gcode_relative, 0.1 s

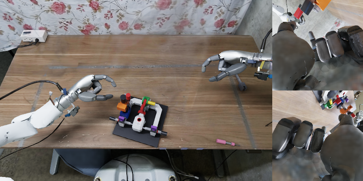R 493 -284 263, -32 66 -68, -95 -21 23, 44, tips -55 -127 240, -54 -181 241, -18 -133 140, 0 -134 138, 15 -145 126. L 449 90 225, -21 -95 -24, 98 -21 -1, 38, tips -65 140 220, -64 188 220, -27 150 121, -12 153 121, 8 162 108. Camera 32 1 866, 55 -1 -84, -1 -100 0

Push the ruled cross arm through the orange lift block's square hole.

T1 G91 G1 X0.0 Y0.0 Z0.0 A0.0 B0.0 C0.0 S45.9
T2 G91 G1 X0.8 Y0.4 Z-0.2 A0.0 B0.0 C0.0 S40.5
